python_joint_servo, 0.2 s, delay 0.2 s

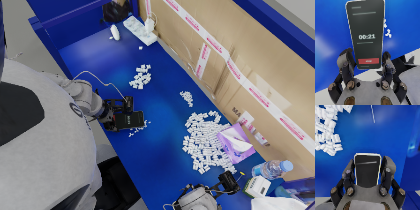R joints -97 -67 88 -115 -71 18 77, 337 -299 25, 36 -3 -93, -10 -100 0, 78. L joints 104 -53 -54 -128 75 17 -65, 206 146 27, 31 -17 -94, -49 -87 0, 79. Camera 171 -218 855, 24 36 -90, 83 -55 0
right.servo_j([-1.696, -1.162, 1.536, -2.010, -1.246, 0.307, 1.336])
right.gripper.move(0.078)
left.servo_j([1.824, -0.926, -0.947, -2.237, 1.302, 0.303, -1.134])
left.gripper.move(0.079)

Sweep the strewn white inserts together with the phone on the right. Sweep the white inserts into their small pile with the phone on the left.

right.servo_j([-1.688, -1.120, 1.516, -1.964, -1.200, 0.337, 1.281])
right.gripper.move(0.043)
left.servo_j([1.736, -0.770, -0.900, -2.230, 1.205, -0.065, -1.068])
left.gripper.move(0.039)
